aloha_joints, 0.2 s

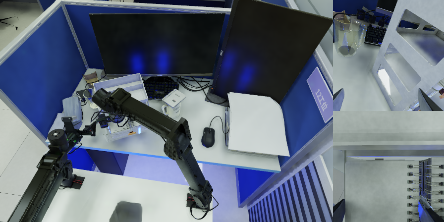R joints 66 117 121 -72 14 36, 230 103 197, 33 22 -92, 46 -89 -5, 81. L joints 1 2 3 -10 10 -18, 240 274 128, 96 -17 -22, -9 -93 36, 89. Camera -257 -193 929, 62 10 -78, 15 -99 0
[0.025, 0.032, 0.047, -0.182, 0.179, -0.319, 1.00, 1.150, 2.038, 2.106, -1.261, 0.245, 0.637, 0.91]

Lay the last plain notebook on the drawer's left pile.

[0.025, 0.032, 0.047, -0.182, 0.179, -0.319, 1.00, 1.150, 2.028, 2.082, -1.230, 0.234, 0.634, 0.79]
